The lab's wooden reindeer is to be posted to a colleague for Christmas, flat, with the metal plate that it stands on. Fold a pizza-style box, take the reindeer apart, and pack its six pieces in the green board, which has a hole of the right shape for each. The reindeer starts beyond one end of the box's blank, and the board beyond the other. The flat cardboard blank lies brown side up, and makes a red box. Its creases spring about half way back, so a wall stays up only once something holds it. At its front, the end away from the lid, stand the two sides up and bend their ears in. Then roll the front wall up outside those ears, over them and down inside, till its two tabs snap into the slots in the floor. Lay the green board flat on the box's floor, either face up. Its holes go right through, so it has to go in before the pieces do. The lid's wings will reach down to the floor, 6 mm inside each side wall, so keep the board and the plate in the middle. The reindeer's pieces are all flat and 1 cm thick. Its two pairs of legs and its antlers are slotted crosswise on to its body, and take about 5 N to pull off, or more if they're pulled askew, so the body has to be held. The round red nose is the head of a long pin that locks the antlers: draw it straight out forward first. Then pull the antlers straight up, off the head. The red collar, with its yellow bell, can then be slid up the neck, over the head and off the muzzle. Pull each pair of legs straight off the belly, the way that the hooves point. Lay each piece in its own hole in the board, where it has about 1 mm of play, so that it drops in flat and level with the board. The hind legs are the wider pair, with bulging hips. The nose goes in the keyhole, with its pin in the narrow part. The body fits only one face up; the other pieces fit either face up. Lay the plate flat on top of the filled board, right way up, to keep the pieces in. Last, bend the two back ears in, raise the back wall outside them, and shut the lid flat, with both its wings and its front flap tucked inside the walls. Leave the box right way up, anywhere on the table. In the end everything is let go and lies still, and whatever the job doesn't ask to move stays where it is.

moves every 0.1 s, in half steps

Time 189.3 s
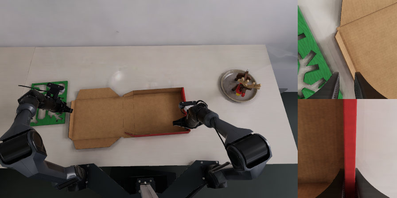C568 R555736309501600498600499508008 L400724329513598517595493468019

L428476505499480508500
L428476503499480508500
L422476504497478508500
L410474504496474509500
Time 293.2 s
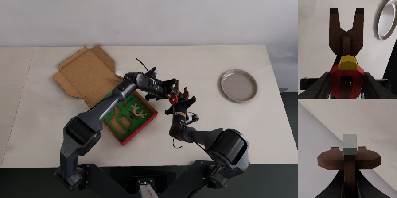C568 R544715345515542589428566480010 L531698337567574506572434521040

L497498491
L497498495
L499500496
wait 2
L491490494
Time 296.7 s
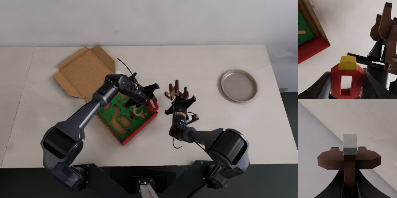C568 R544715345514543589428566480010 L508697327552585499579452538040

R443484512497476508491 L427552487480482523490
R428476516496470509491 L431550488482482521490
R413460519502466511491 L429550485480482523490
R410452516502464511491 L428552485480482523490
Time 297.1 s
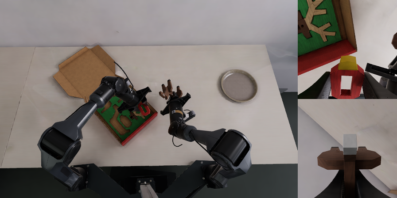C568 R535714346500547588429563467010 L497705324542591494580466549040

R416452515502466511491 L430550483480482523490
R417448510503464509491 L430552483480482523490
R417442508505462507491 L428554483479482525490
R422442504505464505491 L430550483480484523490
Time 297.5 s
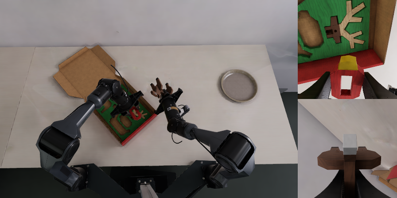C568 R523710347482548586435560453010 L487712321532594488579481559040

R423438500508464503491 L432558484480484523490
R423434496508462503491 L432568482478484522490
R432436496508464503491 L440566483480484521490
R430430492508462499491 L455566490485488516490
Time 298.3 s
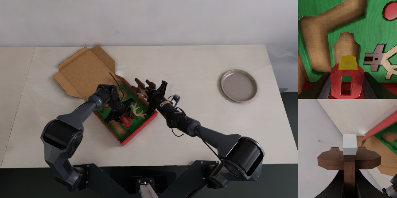C568 R503697343451547574460563433010 L476728317520595478574501568040

R444414472516456489491 L493550505
R447408468517454487491 L495532505
R465414467520458481491 L497516506
R484420467520460477491 L497510506
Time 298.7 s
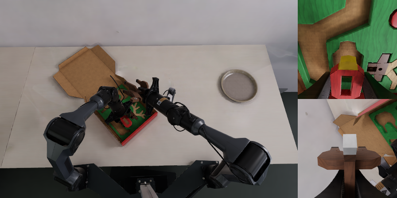C568 R496687338438548563483569430010 L475732317519596478574501568040

R509428471521466471491 L497510504
R525432474522470465491 L497510504
R537436476523474463491 L497510504
R541438477525474464491 L497510504
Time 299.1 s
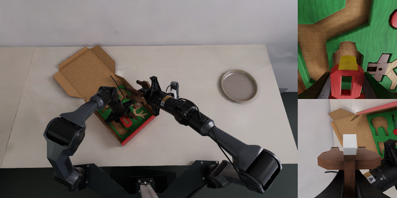C568 R499679334438555556510577437010 L475732317519596478574501568040

R541440477524474466491 L497510504
R539442474526472466491 L497510504
R533450473526470468491 L495506503
R529456473528468470491 L498504502
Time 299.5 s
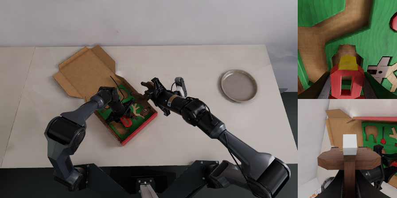C568 R506674329441561552535578448010 L475733317519596478573501568040

R525460472527466472491
R526462470527464472491
R522462469525464474491
R522462469525464474491
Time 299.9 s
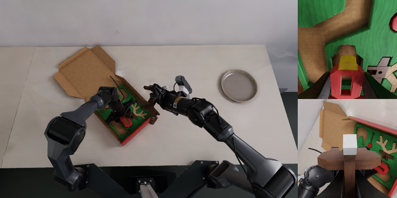C568 R510672325442566548558575467010 L475734317520596478573501568040

R516472468524462478491
R510478465526460480491
R506486465526458482491
R505492462524458482491
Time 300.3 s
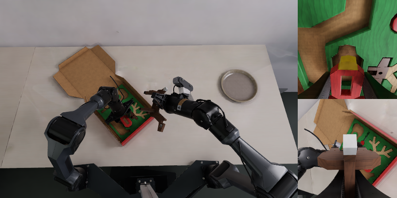C568 R512672319440568542572569491010 L475734317520596478573501568040

R507498463522458482491
R507498463522458482491
R503504462519458483491
R499508461519456485491
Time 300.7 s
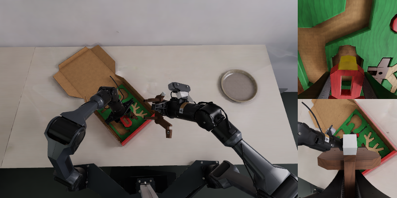C568 R513674314439571535579560515010 L475734317520596478573501568040

R495514460519456487491
R493516460518454489491
R491518460516454489491
R489518457516452489491
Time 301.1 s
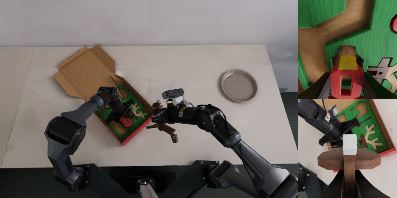C568 R512679308438574525576551540010 L475734317520596478573501568040

R489518459516454491491
R489522457516452491491
R487524457519452497491
R485524457520452502491
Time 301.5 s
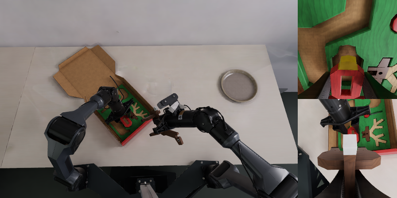C568 R512684302437576515566542563010 L475734317520596478573501568040

R485524457521452506491
R484516463525454510491
R486512465528456513491
R487510471530460515491
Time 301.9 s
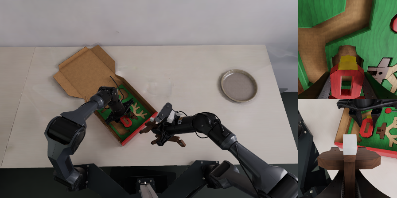C568 R510690294432573505544536582010 L475734317520596478573501568040

R490508474532462516491
R492508476534464516491
R493500484526476513491
R494498489524480512491
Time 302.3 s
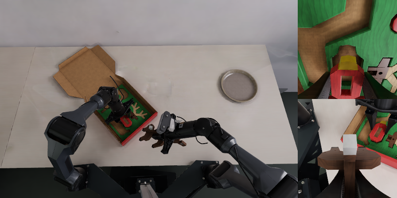C568 R510694290427569501525525593010 L475734317520596478573501568040

R496498491524482512491
R496500489524482512491
R497496493518488511491
R497494495516490511491
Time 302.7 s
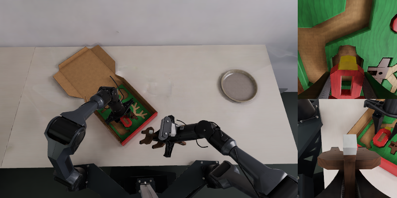C568 R510696288424565500515516598010 L475734317520596478573501568040

R497494495519490509491
R499498494521488510491
R499500494521486510491
R497494495515490509491
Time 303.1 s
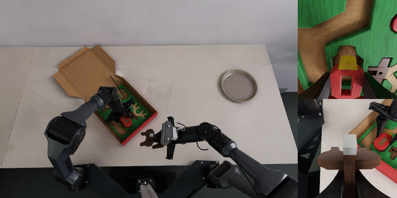C568 R510698287422563501507508599010 L475734317520596478573501568040

R496490499509496508491
R496488501505500505491
R498488502
R498488502
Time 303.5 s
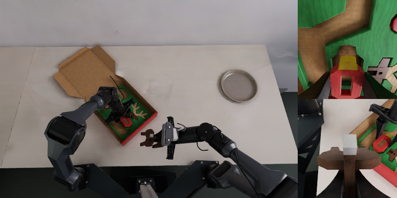C568 R510698287422562502506505600010 L475734317520596478573501568040

R496488501
R496488501
R496488501
R496488501
R496488501
R496488499
R498490500
R498492500
R498494500
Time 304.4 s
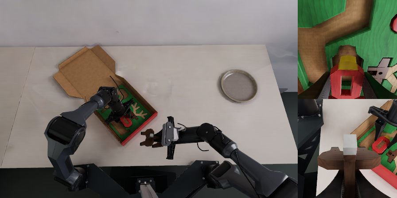C568 R510697287421561502506504600010 L475734317520596478573501568040

R498496500
R498496500
R498496500
R498496500
R498496500
R498496500
R498496500
R498496500
R498496500
R498496500 L498506502498498498490
R498496500 L495510503498496498490
L495512503
R498496500 L495512503
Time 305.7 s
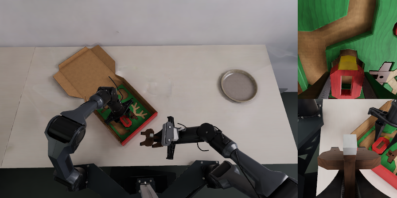C568 R510697287421561502506504600010 L474735318521595477572501569040

L497514504500498500490
L498514502
L500514502
L500508500
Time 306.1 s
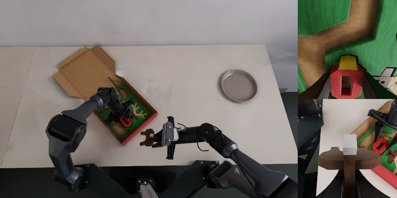C568 R510696287421561502506504600010 L474737318521595477572501570040

L500506500
L500506498
L498506498
L498506498
L500506498
L500504498
L500504498
L500504498
L498506498
L498506498
L498504498
L500504498
L500504498500500500514
L500502498500500500506
hold
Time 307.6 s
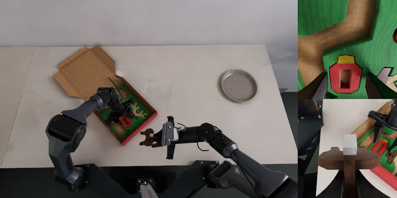C568 R510696287421561503506504600010 L474737318522595478571500570047

L496502497
L496498497
L498494498
L498482498
L498470500
L498472498
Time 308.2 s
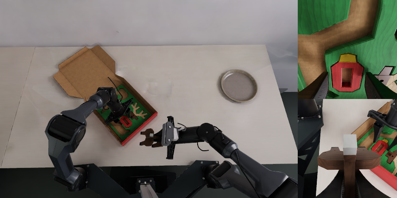C568 R510696287421561503506504600010 L474736318522595477571501570046

L498476500
L500482502
L499484504
L499484504
L499484504
L499484504
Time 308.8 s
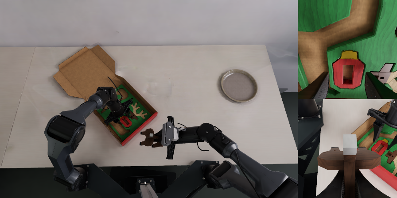C568 R510696287421561503506504600010 L474735317522595477571501570046

L499484504
L500488502
L500494500
L500496500
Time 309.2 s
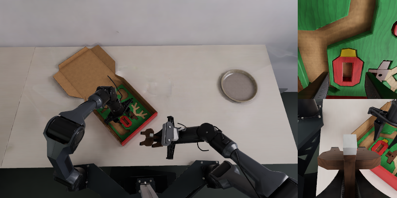C568 R510696287421561503506504600010 L474734318521595478571500570046

L500496500
L500496500
L500496500
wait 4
L500480502
L500460502
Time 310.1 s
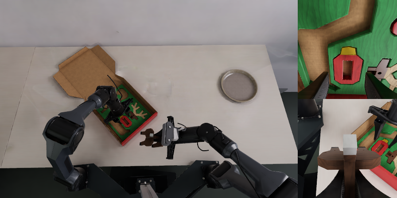C568 R510696287421561503506504600010 L474732318521595478571500570046

L500432500505500497500
L500412498507500495500
L501412494514510492500
L504420491518520489500
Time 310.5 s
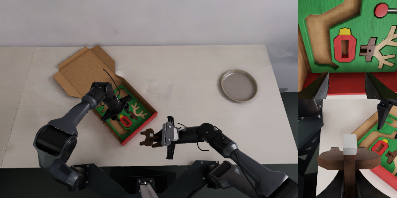C568 R510696287421561503506504600010 L475718318524596483573494568046

L507442485523530488500
L509460481524538488500
L510474477524542490500
L514480478524542490500
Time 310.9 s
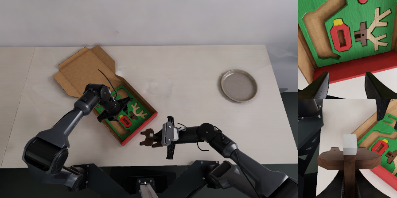C568 R510696287421561503506504600010 L475710314527596489584482551046

L516482480526542488506
L517482483527542487506
L519482485527542487506
L519482485527544487500
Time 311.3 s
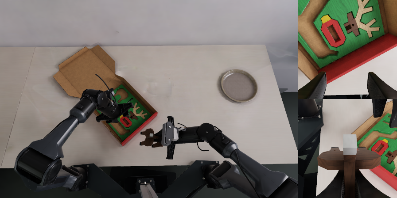C568 R510696287421561503506504600010 L477706311531595495592471527053

L519480483529542487505
L519480483529542487500
L521480483527542487506
L521480485527542487500
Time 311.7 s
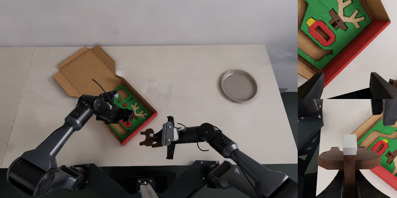C568 R510696287421561503506504600010 L479702308537593501593463501060

L519480483527542487505
L519480483529542487500
L519480483529542487505
L519480483529542487500
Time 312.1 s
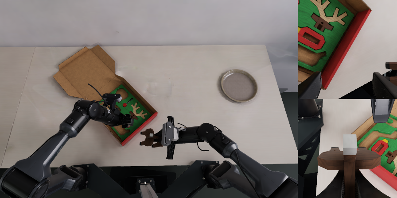C568 R510696287421561503506504600010 L481698304543590504587459473066

L519480483527542487506
L519478483527542487500
L519478485527542487505
L519478483529542487500
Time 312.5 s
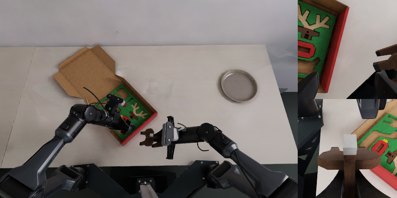C568 R510696287421561503506504600010 L483694301550586506575459448072

L517478483526542488505
L518478481526542488500
L518478481526542488506
L516480477525542486500
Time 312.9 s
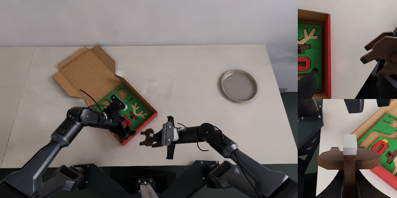C568 R510696287421561503506504600010 L486690299557582506558465426079

L516480477524542488505
L516480477523542488500
L514478476524542488505
L514478476525542486500
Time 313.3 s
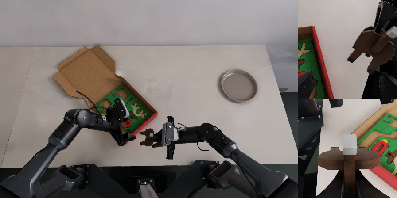C568 R510696287421561503506504600010 L488686295563578503536474411085

L514476476525542486506
L516478478523542486500
L518480477523542488500
L520480477525542486500
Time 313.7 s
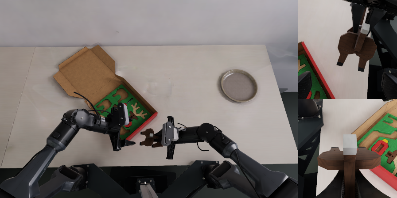C568 R510696287421561503506504600010 L490683291567574498513485402090

L528488481523538488500
L536496482521534487500
L539508489514522492500
L537518496505510495500
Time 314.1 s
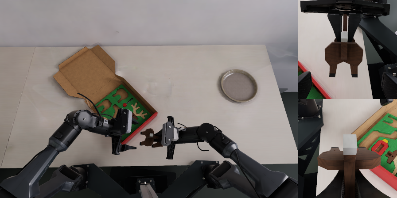C568 R510696287421561503506504600010 L494682288570571492494495400090

L532524502
L521522506
L519520505
L517520505
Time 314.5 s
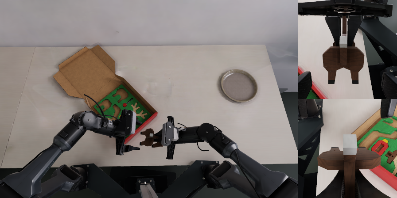C568 R510696287421561503506504600010 L497684287570571492493496400090

L520520504
L520522504
L520522504
L515520505
